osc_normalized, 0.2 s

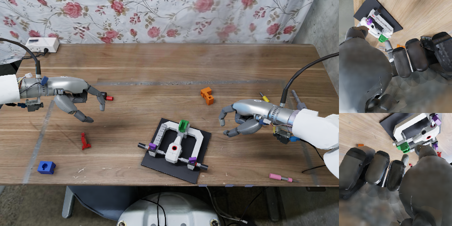R 409 -173 200, -11 46 -88, -99 -9 7, 19, tips -49 -139 237, -47 -166 236, -18 -133 140, 0 -134 138, 15 -145 126. L 448 228 226, -37 -42 -83, 89 -41 -19, 42, tips -65 139 221, -66 192 221, -27 150 121, -12 153 121, 8 162 108. Camera 32 1 866, 55 -1 -84, -1 -100 0

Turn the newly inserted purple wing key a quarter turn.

[0.056, -0.073, 0.041, 0.048, 0.031, 0.013, 0.53, 0.000, 0.000, 0.000, 0.000, 0.000, 0.000, 0.000, 0.000, 0.000, 0.000, 0.000, 0.000, 0.000, 0.000, 0.000, -0.022, -0.065, -0.025, 0.016, -0.041, -0.052, 0.11, 0.000, 0.000, 0.000, 0.000, 0.000, 0.000, 0.000, 0.000, 0.000, 0.000, 0.000, 0.000, 0.000, 0.000, 0.000]
